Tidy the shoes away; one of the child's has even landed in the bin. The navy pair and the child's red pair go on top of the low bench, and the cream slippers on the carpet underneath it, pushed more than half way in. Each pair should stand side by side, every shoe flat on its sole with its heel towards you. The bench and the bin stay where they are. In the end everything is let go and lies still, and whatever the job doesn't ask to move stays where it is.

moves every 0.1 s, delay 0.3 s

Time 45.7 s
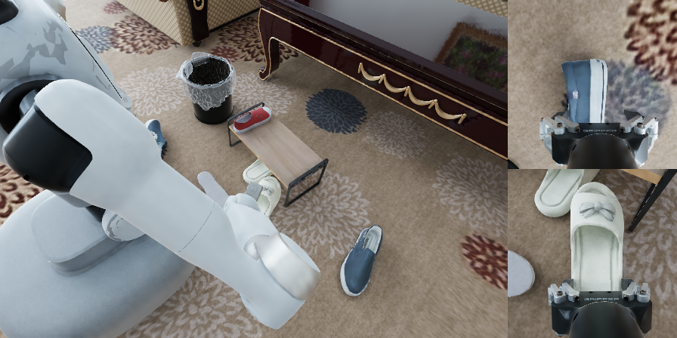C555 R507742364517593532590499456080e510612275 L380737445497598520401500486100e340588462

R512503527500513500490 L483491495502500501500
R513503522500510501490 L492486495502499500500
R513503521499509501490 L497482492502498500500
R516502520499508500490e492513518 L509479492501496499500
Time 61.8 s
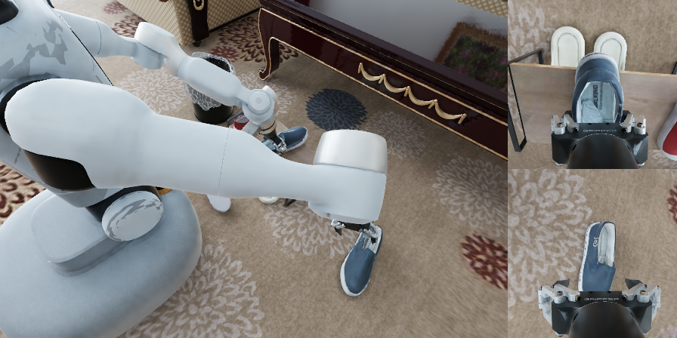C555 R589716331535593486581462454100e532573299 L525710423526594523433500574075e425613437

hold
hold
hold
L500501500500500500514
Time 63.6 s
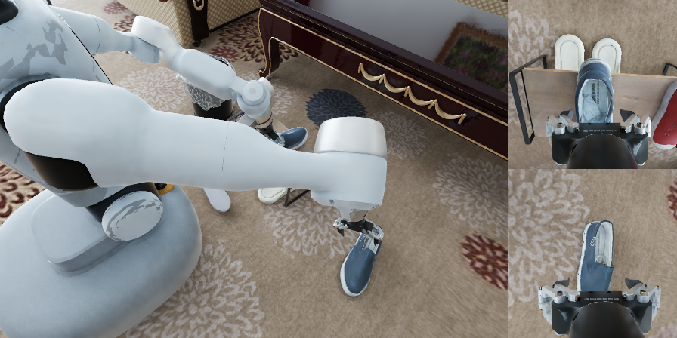C555 R591715330534593485581463454100e532572302 L521698419526594522435500576088e421610442

L469501480499520500500
L469506481498520500500
L470510486498518500500
L471513487498518500500
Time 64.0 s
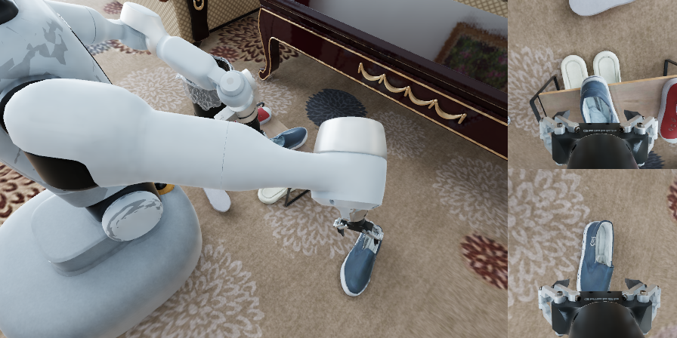C555 R591715330534593485581463454100e532572302 L511693411532594512456504590100e413605452

L472515488499518500500
L472517489499518500500e490482513
L473517490498518501500e496477512
L475515495500517501500
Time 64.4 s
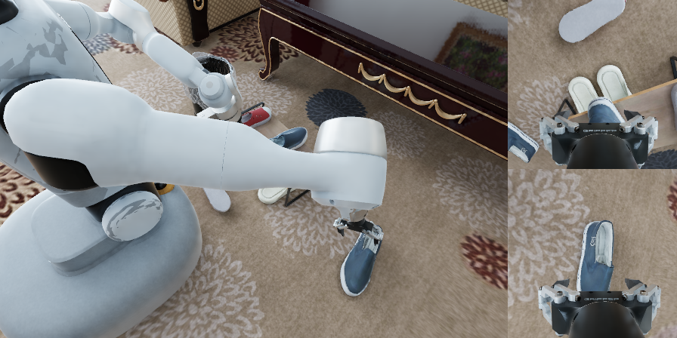C555 R591715330534593485581463454100e532572302 L500697405534594500482506598100e404603457

L476515495500517501500
L476515492499517501500e503480507
L478514495499517501500e509475506
L479513497500518501500
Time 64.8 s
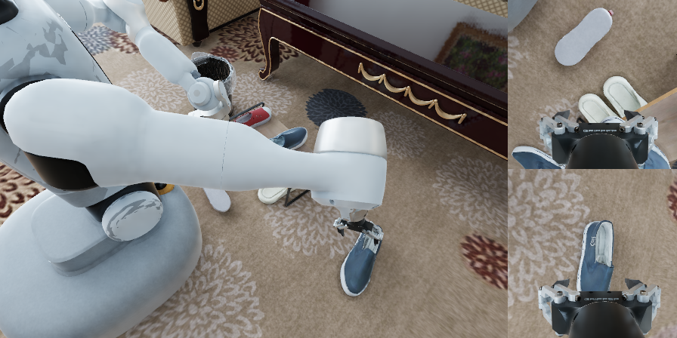C555 R591715330534593485581463454100e532572302 L490703400533594489508508599100e401597461

L481513496500517502500
L481513496500517503500e518480499
L483512496500517503500e524476496
L484511499501518502500
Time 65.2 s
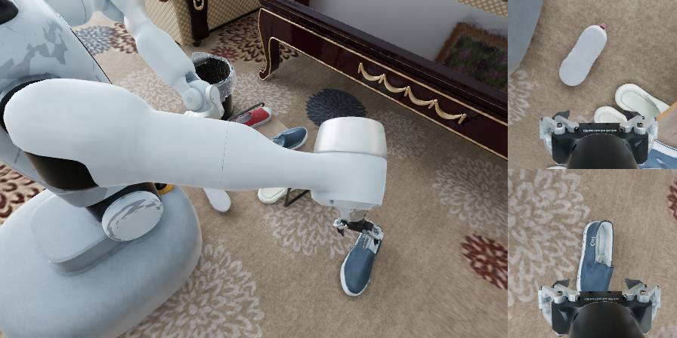C555 R591715330534593485581463454100e532572302 L481708397527594480532511594100e403589463

L485511499501517503500
L487509499501514503500
L493506500501509502500e520486492
L493505500501508502500e521485491
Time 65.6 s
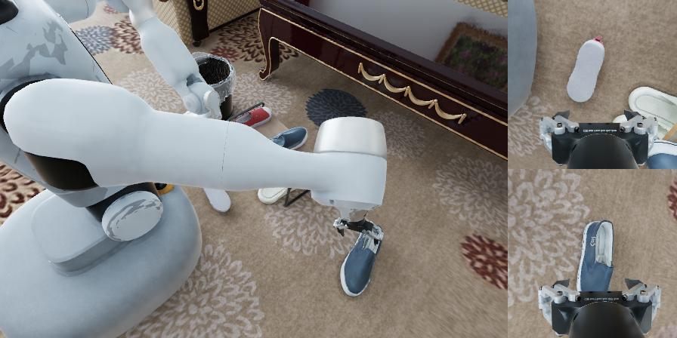C555 R591715330534593485581463454100e532572302 L474713394518595473555513583100e410582462

L493504500501509502500
L494505500501509502500
L495504500501508502500
L496503500501507501500
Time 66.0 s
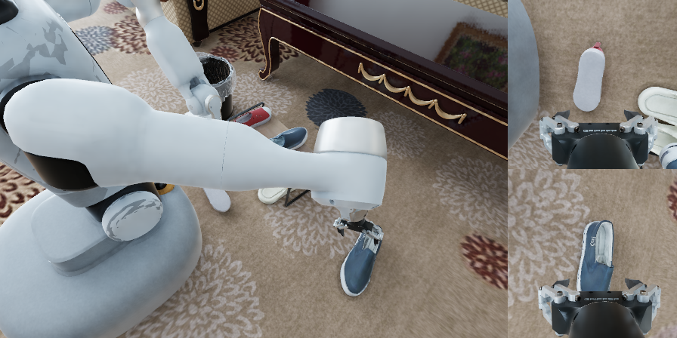C555 R591715330534593485581463454100e532572302 L470715393510595471566515574100e417578459

L496503500501506501500
L496503499500506501500
L498502500500504500500
L500501502
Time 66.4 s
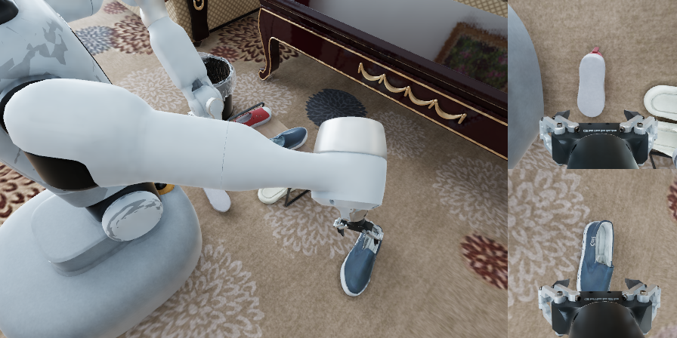C555 R591715330534593485581463454100e532572302 L467717393505596472573516567100e421577457

hold
hold
hold
R502508498500501499500 L501506498
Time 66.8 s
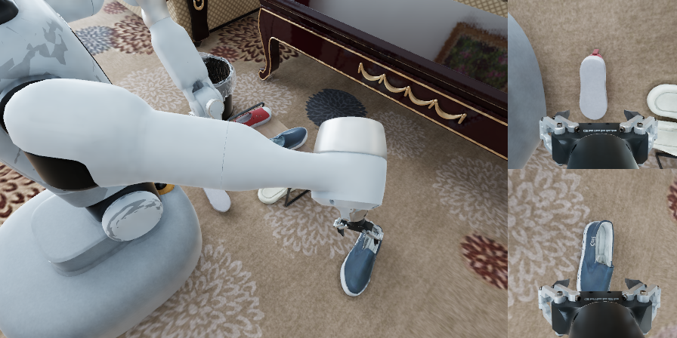C555 R591715330534593485581463454100e532572302 L466717393503596471576517563100e422577456

R504516497499501498500 L500511496
R508526495 L499518493
R512531495499501498500 L499522492
R515533491 L499525492500499501500
R509520494 L498516495
R512519493 L499516495
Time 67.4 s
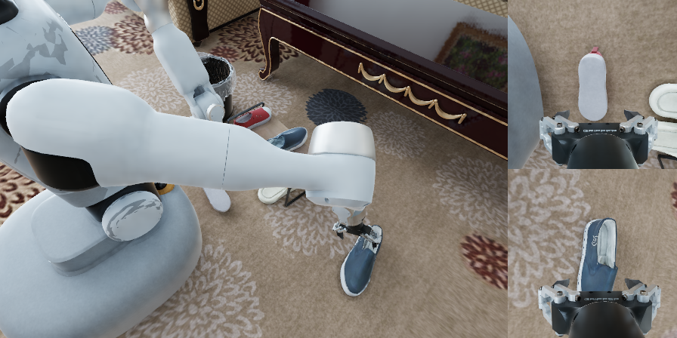C555 R592723330535592485580462453100e531579305 L467722391503596471576516563100e424580455

R515526495e489531518 L501521493e498522494
R514533492e483543520 L499526491e497528492
R513520492 L499517493
R507513495500499499500 L501513496
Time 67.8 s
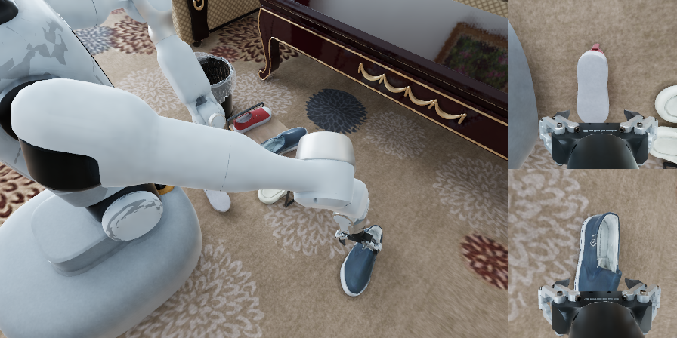C555 R596734328536592484579461453100e528589311 L467730389503596472575516564100e425586452

R506511499501498501500 L501513496
R495511505502496505500 L500517494
R487507510503493508500 L499518494
R481506515504492510500 L499517495e494520494
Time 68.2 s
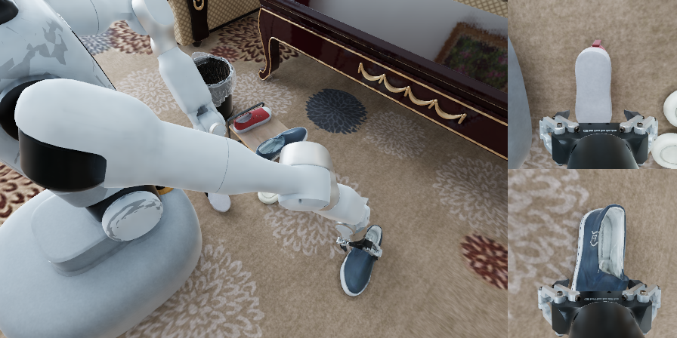C555 R600742326536592485580462453101e523601316 L467737386503596472575517564100e425594449

R482504514503493510500 L499515496e492519496
R487502512503494508500 L500512496
R491501511502495505500 L500509498
R492501507501496504500 L500505497
